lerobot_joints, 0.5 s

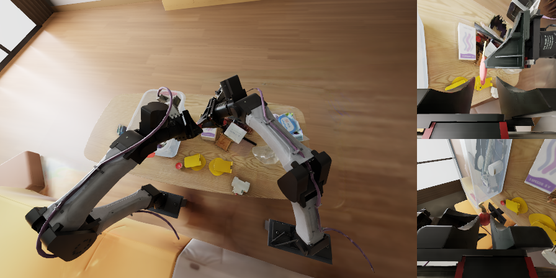R joints 41 132 128 -42 -41 57, 336 156 217, -3 83 -55, 0 -55 -83, 24. L joints -19 64 57 -31 6 -37, 295 167 226, 71 -36 -60, 2 -85 53, 50. Camera 54 -2 728, 38 19 -90, 23 -97 -11
{"right_j1.pos": 40.6, "right_j2.pos": 132.4, "right_j3.pos": 128.0, "right_j4.pos": -42.2, "right_j5.pos": -41.0, "right_j6.pos": 56.5, "right_grip.pos": 27, "left_j1.pos": -19.1, "left_j2.pos": 63.6, "left_j3.pos": 56.8, "left_j4.pos": -30.7, "left_j5.pos": 5.9, "left_j6.pos": -36.9, "left_grip.pos": 57}

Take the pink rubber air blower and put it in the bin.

{"right_j1.pos": 40.6, "right_j2.pos": 132.4, "right_j3.pos": 127.9, "right_j4.pos": -42.2, "right_j5.pos": -41.0, "right_j6.pos": 56.5, "right_grip.pos": 0, "left_j1.pos": -19.3, "left_j2.pos": 66.2, "left_j3.pos": 56.3, "left_j4.pos": -28.6, "left_j5.pos": 5.4, "left_j6.pos": -37.4, "left_grip.pos": 58}
